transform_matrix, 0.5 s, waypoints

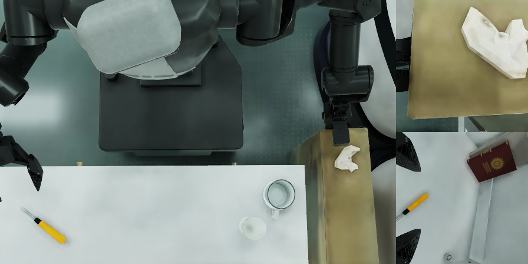R 373 -340 222, 77 22 -60, 27 -96 0, 92. L 151 563 -156, 26 19 -95, 0 -98 -19, 3. Camera 393 103 1426, -15 0 -99, 1 100 0
right matrix: 0.574 0.270 0.773 0.373 0.161 -0.963 0.217 -0.340 0.803 0.000 -0.596 0.222; gripper: 0.092
left matrix: 0.965 0.002 0.262 0.151 -0.049 -0.981 0.186 0.563 0.257 -0.193 -0.947 -0.156; gripper: 0.003

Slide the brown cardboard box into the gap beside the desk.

left matrix: 0.949 0.003 0.316 0.180 -0.061 -0.980 0.191 0.564 0.311 -0.200 -0.929 -0.145; gripper: 0.004
